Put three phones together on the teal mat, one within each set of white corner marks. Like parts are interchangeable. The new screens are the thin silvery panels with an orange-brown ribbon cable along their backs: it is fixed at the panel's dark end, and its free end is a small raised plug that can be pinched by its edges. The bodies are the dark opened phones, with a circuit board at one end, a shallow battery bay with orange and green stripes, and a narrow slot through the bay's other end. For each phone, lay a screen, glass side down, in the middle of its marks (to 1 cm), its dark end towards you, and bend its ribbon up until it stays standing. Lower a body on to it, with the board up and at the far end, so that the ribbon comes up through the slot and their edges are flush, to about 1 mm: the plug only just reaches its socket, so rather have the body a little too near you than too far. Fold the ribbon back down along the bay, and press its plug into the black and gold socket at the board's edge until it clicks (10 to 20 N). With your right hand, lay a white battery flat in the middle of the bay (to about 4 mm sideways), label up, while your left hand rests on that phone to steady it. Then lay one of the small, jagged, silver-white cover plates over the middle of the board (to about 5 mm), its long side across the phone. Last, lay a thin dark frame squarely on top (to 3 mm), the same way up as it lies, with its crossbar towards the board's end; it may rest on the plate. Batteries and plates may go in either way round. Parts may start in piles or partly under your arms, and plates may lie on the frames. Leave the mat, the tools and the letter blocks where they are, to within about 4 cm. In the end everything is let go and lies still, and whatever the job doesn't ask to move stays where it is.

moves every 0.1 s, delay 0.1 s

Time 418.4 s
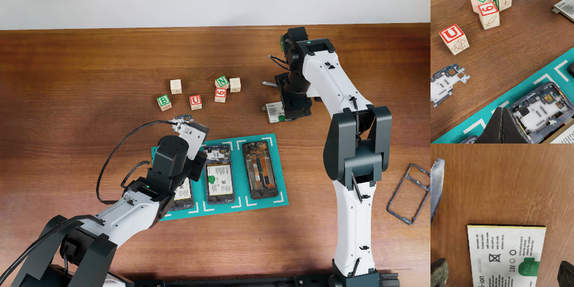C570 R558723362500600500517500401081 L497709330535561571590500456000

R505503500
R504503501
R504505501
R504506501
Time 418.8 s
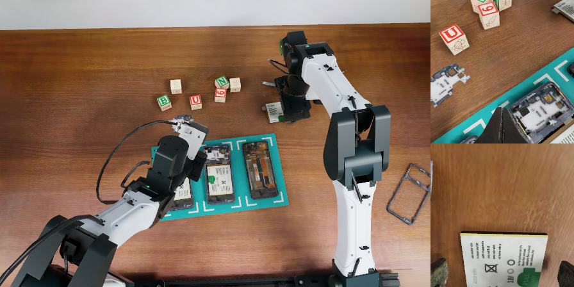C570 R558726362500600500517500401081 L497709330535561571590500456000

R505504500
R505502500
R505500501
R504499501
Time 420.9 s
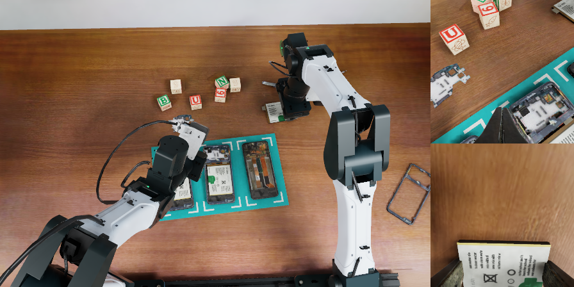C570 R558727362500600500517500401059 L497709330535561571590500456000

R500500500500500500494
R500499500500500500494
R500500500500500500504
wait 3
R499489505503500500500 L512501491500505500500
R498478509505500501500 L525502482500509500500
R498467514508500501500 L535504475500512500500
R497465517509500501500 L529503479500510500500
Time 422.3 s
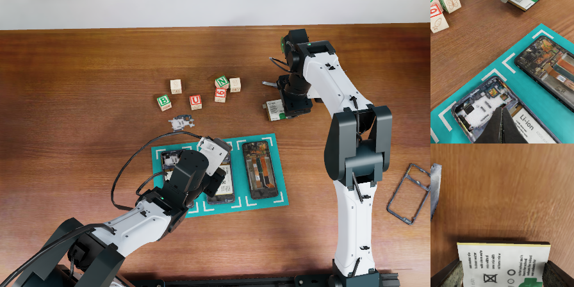C570 R558724361501600500519499402059 L511710320547560564581500441000

R485466497506488501500 L525512481498508502500
R486475489503485501500 L530506481499509500500
R487483480500482500500 L538500481501510499500
R489487482500485500500 L529499488501507499500
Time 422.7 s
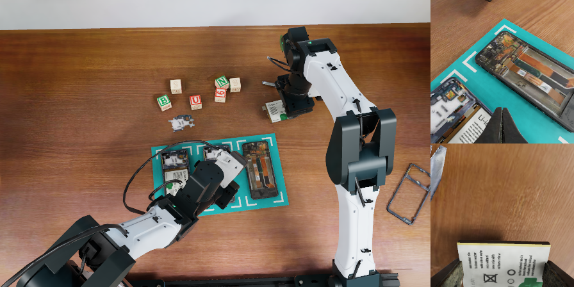C570 R557719358501600499528499404059 L520712313554561558573499432000

R487486486501485500500 L529501487501507500500
R486483489504483501500 L532502484501508500500
R485480491505481502500 L538504478500511500500
R483479487505478502500 L537511482501510499500
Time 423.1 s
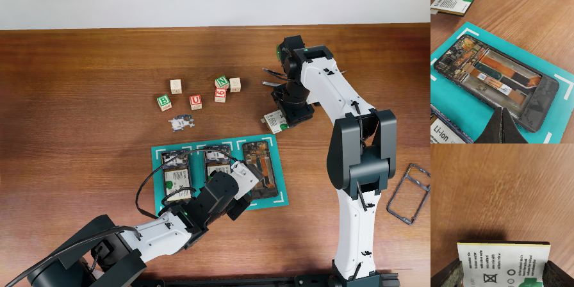C570 R556721353502600495541495409060 L529713306560561552565499424000

R481480485505475502500 L536517487501508498500
R479481481504472501500 L528525497501505499500
R479482481504471501500 L521529506501502499500
R479482481504471502500 L514519508
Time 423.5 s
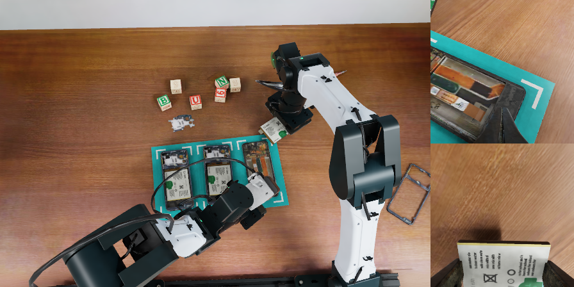C570 R553719348502600496557496418060 L538718301566558547559499419000

R481483481504471502500 L509511504
R481483480504471502500 L507502503
R480484480504470502500 L508500504
R479484479504470502500 L507501503
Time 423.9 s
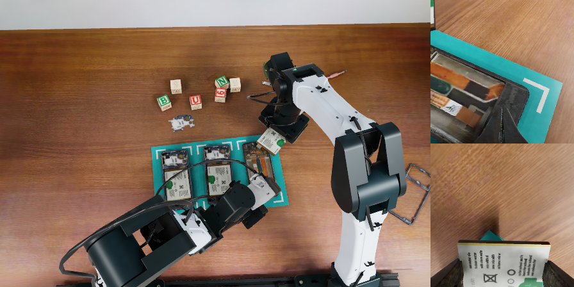C570 R549718340502600497579496439060 L540722302566558548559499419000

R479484479504470502500 L507501503
R480485479503470502500 L505501502
R480485480503471502500 L503501501
R481486480503471502500 L502501500
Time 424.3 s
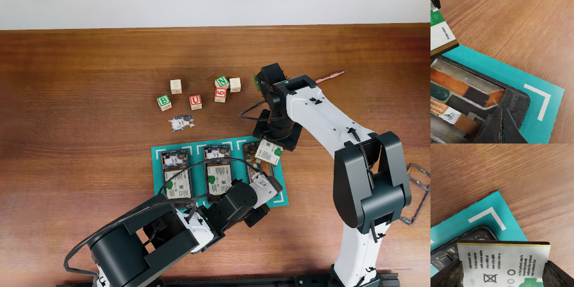C570 R545718334502600497591497460060 L541723303566558548559499419000

R480486479504471502500
R481487479504471502500
R482488481503474502500
R485489485503478502500
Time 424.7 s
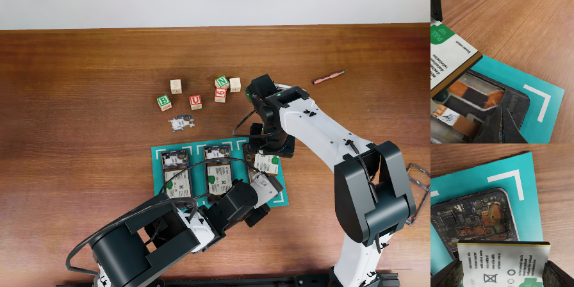C570 R541717326502600497599497489060 L541723303566558548559499419000

R488493490503484502500
R490496493503488503500
R491497494503490503500
R491497494503491502500
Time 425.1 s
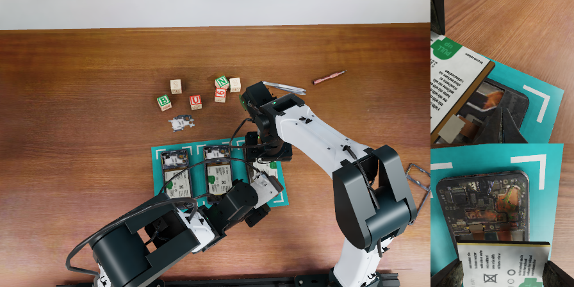C570 R539718323503600498600498502060 L541723303566558548559499419000

R489496494503491502500
R489496494503492503500
R491495495503493503500
R492493496502495502500
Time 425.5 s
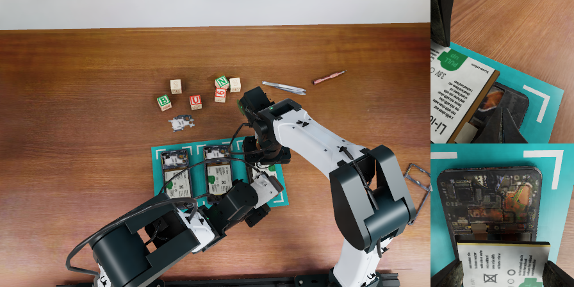C570 R538721321503600498600498509060 L541723303566558548559499419000

R491490498503496503500
R491489498503497503500
R492489498503497503500
R492489498503497503500
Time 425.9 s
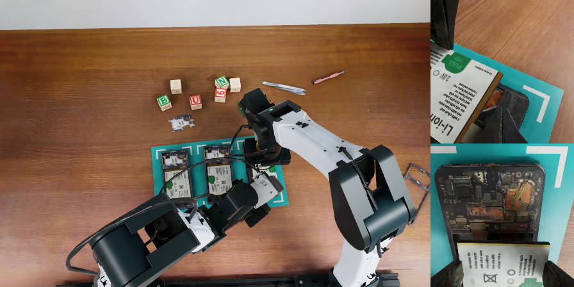C570 R538721321503600498599498510060 L541723303566558548559499419000

R492491499502498502500
R495495499
R497499499
hold
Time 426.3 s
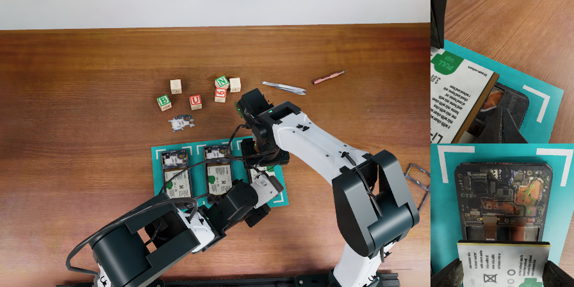C570 R537719321501600500599499513060 L541723303566558548559499419000

hold
L499502499499500501500
L498505498498500502500
R500504500 L497507497498500503500
R501508499 L496508496498500504500
R502510499 L496507497498500503500
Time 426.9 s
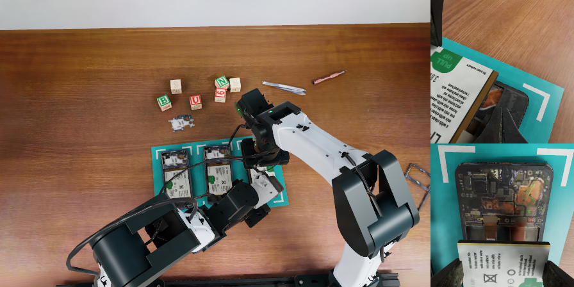C570 R537719321501600500599499513060 L541723303566559547559499419000

R503512496 L496504499
R503513496 L496504498
R503514496 L496504498
R503515496 L496504498
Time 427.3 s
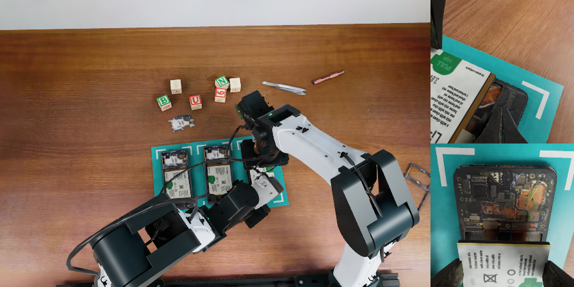C570 R536720321501600502599499513060 L541724303566559547558499419000

R503516496 L497504498
R503514496 L496504498
R503513496497500499500 L497504498
R503512496497500499500 L497504498
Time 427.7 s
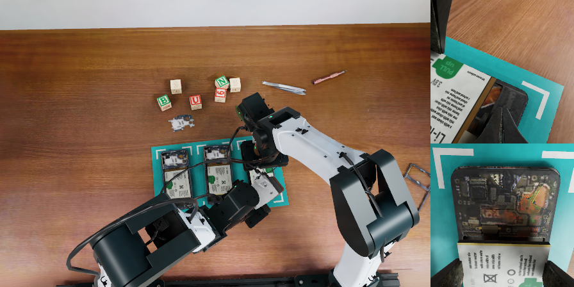C570 R536722321500600503599500513060 L541724303565560547558499419000

R503512496497500499500 L497504498
R504512496497500499500 L497504498
R504511496497500499500 L497503499
R504510496497500499500 L497503499
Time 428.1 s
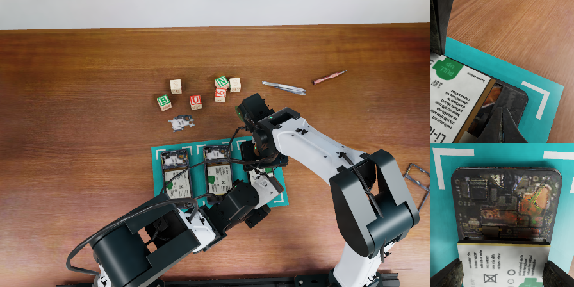C570 R536723321500600503599500513060 L541724303565560547558499419000

R503508497 L497502499
R502505499 L497502499
R501502500 L498502499
L498502499
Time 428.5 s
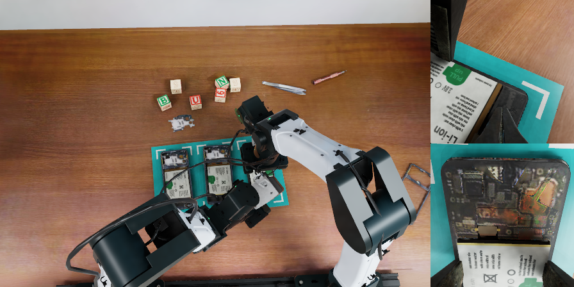C570 R537725320500600501599500513060 L541724303565560547558499419000

L498502499
L498502499
L498502499
L498502499
L498502499
L498502499
L498502499
R500500500500500500521 L499502499
R500500500500500500521 L499502500
R500500500500501500512 L499502500
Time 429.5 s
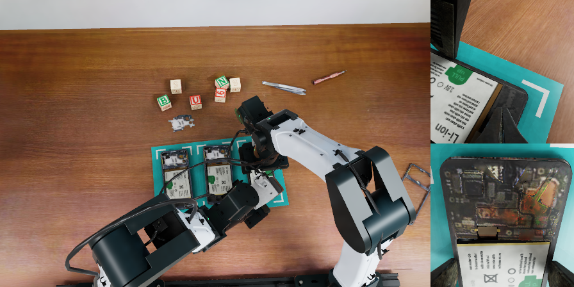C570 R537725320500600501599500513073 L541724303565560547559499419000

hold
L499502499
L499502499
L499502499
L499502499
L499502499
L499502500
L499502500
hold
L499502499
L499502499
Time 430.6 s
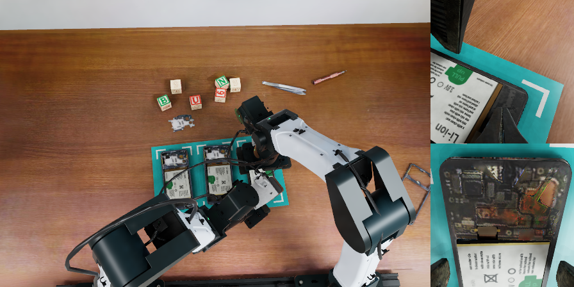C570 R537725320500600501599500513079 L541724303565560547559499419000

R496488508503500501500 L499502499
R493476515506500503500 L499502499
R494478512505499502491 L499502499
R496482508503499501491 L499502500
R499488503501499500477 L499502500
R499491502501499500481 L499502500
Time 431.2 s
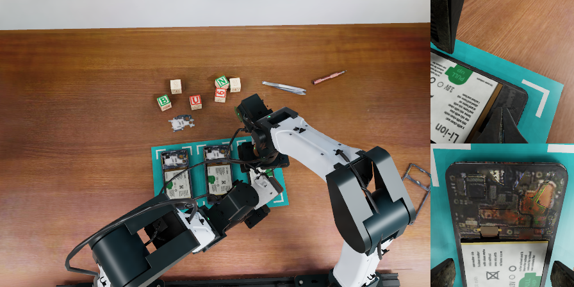C570 R536724320501600500599499513066 L541724303565560547559499419000

R500497500500499500479 L499502499
R502501497499499499487 L499502499
R503505495497499499493 L499502499
R504506494497499498500 L499502499
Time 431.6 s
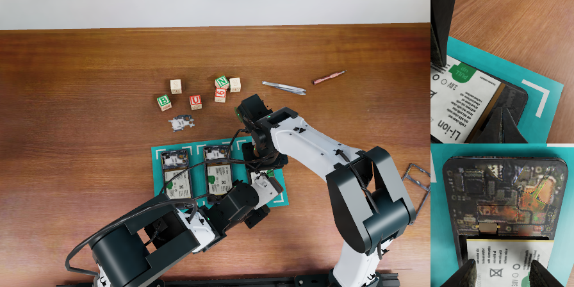C570 R537724320501600500599499513041 L541724303565560547559499419000

R501502499499499499500 L499502499
R499496504502499501500 L499502500
R499499504 L499502500
R499502503 L499502500
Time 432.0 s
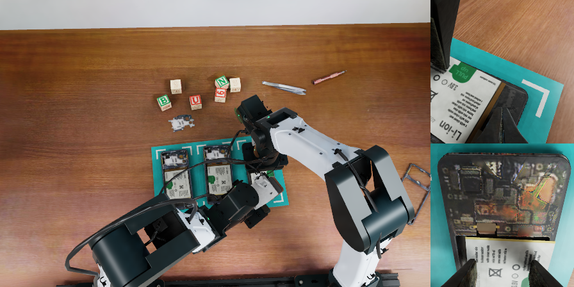C570 R537724319501600499599499513040 L541724303565560547559499419000

R500502502
hold
L499502499
L500502499
L500502499
L499502500
L499502500
L499502500
L500502499
L499502499
R496488508504500502500 L499502499
R492475517508500504500 L499502500
R494481512506500503500 L499502500
R496485508504500502500 L499502499
R498488505502500501500 L500502499
R499491503501500501500 L499502499
R500492501501500500500 L499502500
R499493501500500500500 L499502500
R499493501 L499502500
R499493502
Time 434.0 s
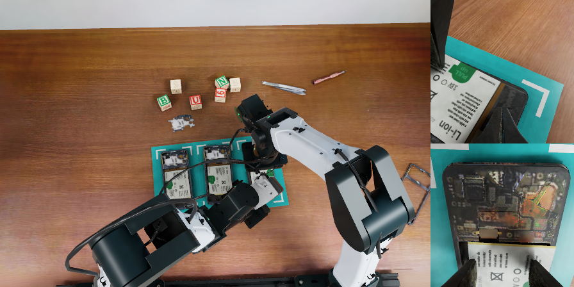C570 R536725320500600500599500513040 L541724303565560547559499419000

R498493503 L500502499
R498493503 L500502499
R498493504502500501538 L499502499
R497493505502500501538 L499502500
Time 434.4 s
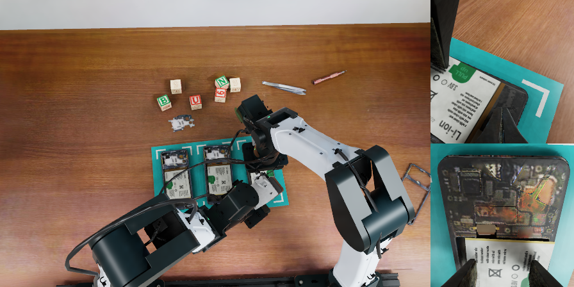C570 R537724320501600499599499513050 L541724303565560547559499419000

R497494505502500501518 L499502500
R497494504 L499502499
R498496502 L500502499
R499497501 L499502499
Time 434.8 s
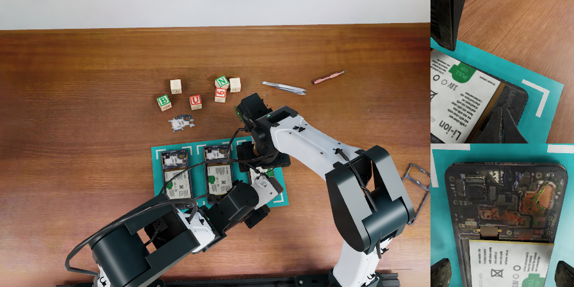C570 R536724320500600500599500513077 L541724303565560547559499419000

R499499501 L499502500
R500502500 L499502500
R500504499501499500500 L499502499
R499506497 L499502499
R500506496 L499502500
R501506494 L499502500
R502506493 L499502499
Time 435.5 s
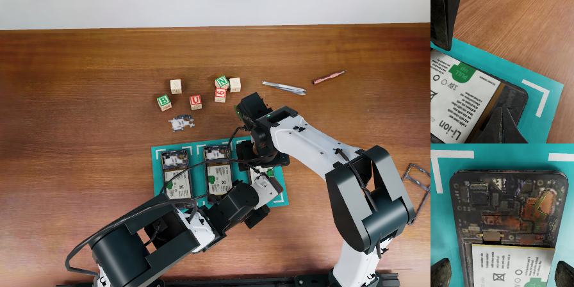C570 R536724321500600501599500513077 L541724303565560547559499419000

R502506493 L500502499
R502506493 L499502499
R502505494 L499502500
R501503496 L499502500
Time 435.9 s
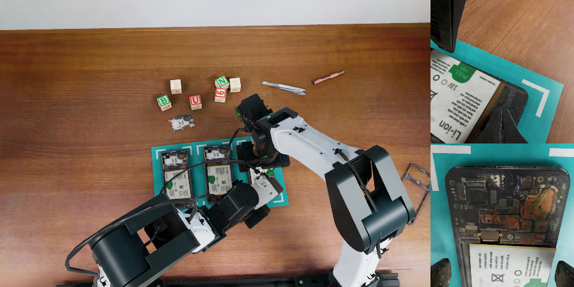C570 R536725321500600501599500513077 L541724303565560547559499419000

R500501498 L499502499
L500502499
L499502500
L499502500
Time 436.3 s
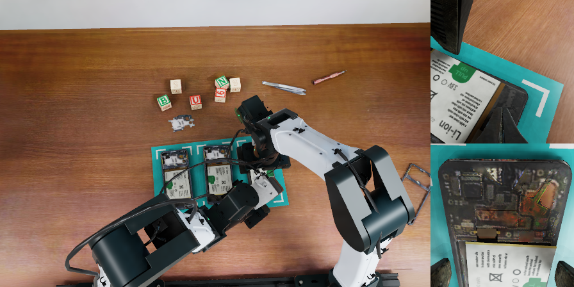C570 R537725320500600500599500513077 L541724303565560547559499419000

L499502499
R499500500500499500488
R499500500500499500488 L499502499
R499500500500499500494 L499502500
L499502500
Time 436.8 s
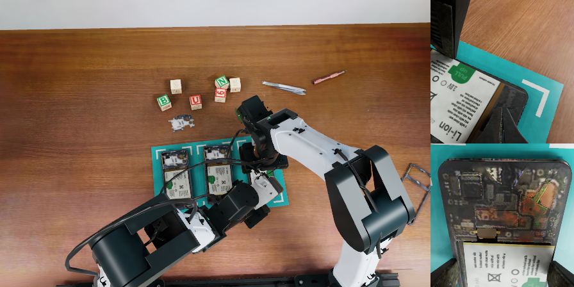C570 R537725320500600500599500513066 L541724303565560547559499419000

L499502499
L500502499
R500500500500500500491
R500500500500500500491 L499502500
R500500500500500500495 L499502500
L499502500
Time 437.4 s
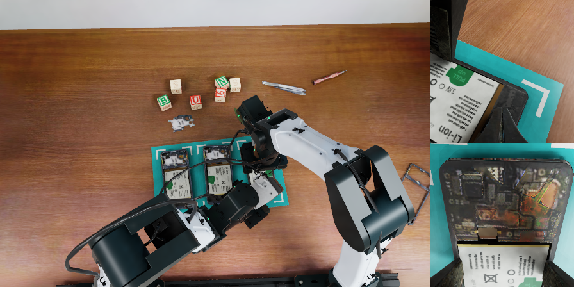C570 R536725320500600500599500513060 L541724303565560547559499419000

L499502499
L500502499
L499502499
L499502500
R500500500500500500520 L499502500
R500500500500500500520 L499502499
R500500500500500500511 L500502499
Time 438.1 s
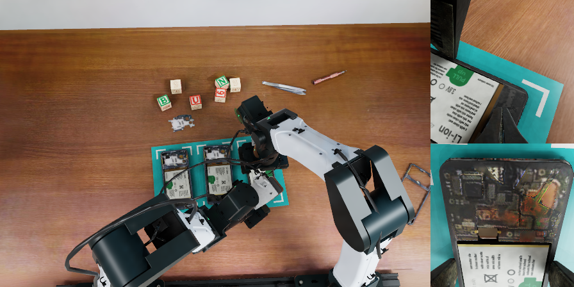C570 R536725320500600500599500513073 L541724303565560547559499419000

L499502499
L499502500
L499502500
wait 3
L500502499
hold
hold
L499502500
L499502500
R496487507503500502500 L499502500
R493474513507500504500
R491468516508500505500 L500502499
R506471509505503503500 L502498501501500499500
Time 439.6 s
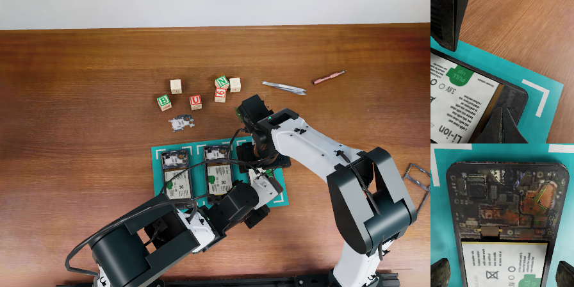C570 R536724320500600501599500513079 L541724303565560547559499419000

R522479499500505500500 L504494503502500497500
R535486490496507497500 L505491504503500496500
R533493491495507497500 L506490504503500496500
R537497491496507498500 L502479504503499495514
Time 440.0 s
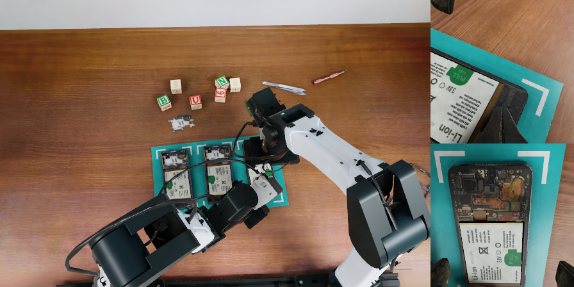C570 R541715320499600503600501509079 L541724302565559547559499419000

R540499492498508499500 L498467504504499495506
R547497492499510499500 L495455505505499494500
R533497495499507500500 L503456509506499492500
R533498495499506500500 L501462519504501495506
